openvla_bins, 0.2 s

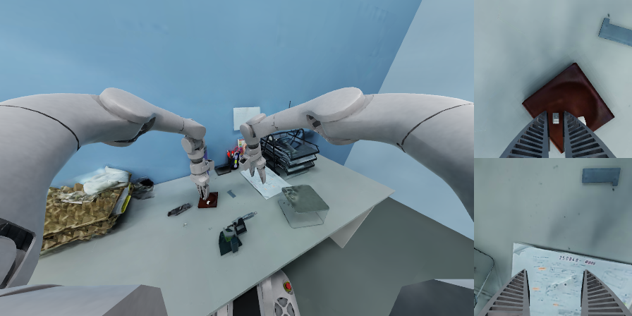R 126 121 794, 20 75 62, -64 -38 66, 79. L -189 220 759, 1 87 50, 84 27 -47, 20. Base. Camera 603, -1 -86 -50

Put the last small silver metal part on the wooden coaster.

128 128 128 128 128 128 169 127 126 123 127 129 129 47 128 128 128
